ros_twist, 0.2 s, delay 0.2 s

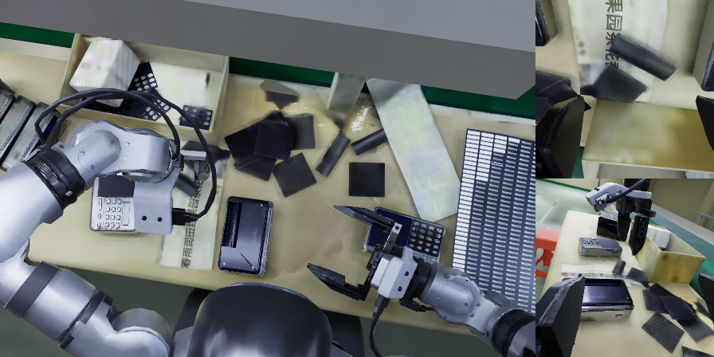R 173 -55 132, 25 97 -1, 94 -24 25, 79. L 240 171 75, 10 -5 -99, -7 100 -5, 79. Camera 94 12 935, 18 3 -98, 16 -99 0

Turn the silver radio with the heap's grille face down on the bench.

right_twist: {linear: {x: 0.000, y: 0.000, z: 0.000}, angular: {x: 0.00, y: 0.00, z: 0.00}}
right_gripper: {position: 0.080}
left_twist: {linear: {x: -0.063, y: 0.126, z: -0.011}, angular: {x: 0.00, y: 0.24, z: 0.13}}
left_gripper: {position: 0.080}
